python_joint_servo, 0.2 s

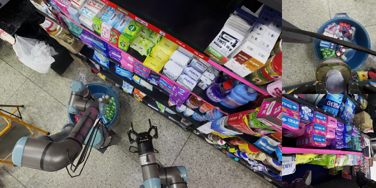R joints 129 -122 145 -193 -85 -1, 225 91 1220, 71 68 -18, -69 72 1, 88. L joints 113 -103 150 -137 -90 35, 196 520 822, 0 0 -100, 21 98 0, 35. Camera 142 32 2189, 20 13 -97, 55 -84 0
right.servo_j([2.244, -2.136, 2.533, -3.361, -1.482, -0.009])
right.gripper.move(0.088)
left.servo_j([1.979, -1.800, 2.619, -2.393, -1.570, 0.617])
left.gripper.move(0.035)

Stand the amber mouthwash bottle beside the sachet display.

left.servo_j([1.963, -1.865, 2.641, -2.343, -1.568, 0.630])
left.gripper.move(0.000)
